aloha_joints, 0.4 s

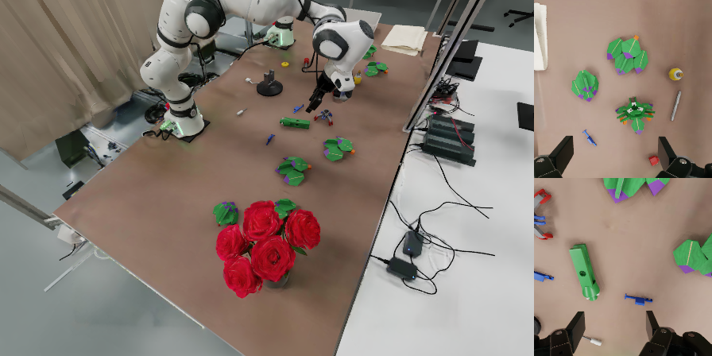R joints 8 34 12 -79 -1 89 6, 563 -329 214, -41 -4 -91, 23 -97 -6, 68. L joints 0 0 -5 -94 -1 95 -5, 567 487 438, 2 -3 -100, 2 -100 4, 88. Camera 859 -1159 866, -32 51 -80, 86 50 -3
[-0.001, 0.000, -0.086, -1.645, -0.026, 1.666, -0.080, 1.00, 0.131, 0.586, 0.212, -1.384, -0.009, 1.549, 0.108, 0.78]

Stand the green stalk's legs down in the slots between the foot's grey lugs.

[-0.001, 0.000, -0.086, -1.645, -0.026, 1.666, -0.080, 1.00, 0.256, 0.786, 0.226, -1.329, -0.055, 1.593, 0.179, 0.60]
